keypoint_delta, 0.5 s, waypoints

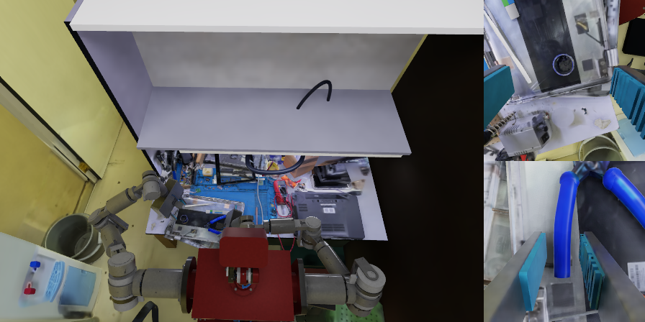R -112 1280 366, -41 91 8, 24 2 97, 26. L -301 1168 437, 16 98 -7, -40 0 -92, 73. Camera 1328, -1 86 51, 100 1 0

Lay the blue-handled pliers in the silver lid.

R506416499491499462510500539 L500500500498500496502500504
